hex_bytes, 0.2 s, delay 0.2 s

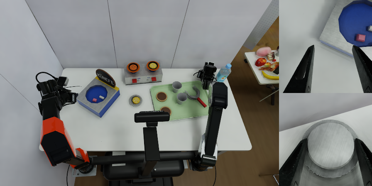R 493 940 767, 29 51 81, 94 0 -34, 65. L -353 762 467, 8 71 70, 99 -1 -11, 53. Camera 955, 1 85 53, 100 -1 0

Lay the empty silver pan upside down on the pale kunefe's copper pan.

8A18097997FE7EF7FE8A78008008008008008006C3
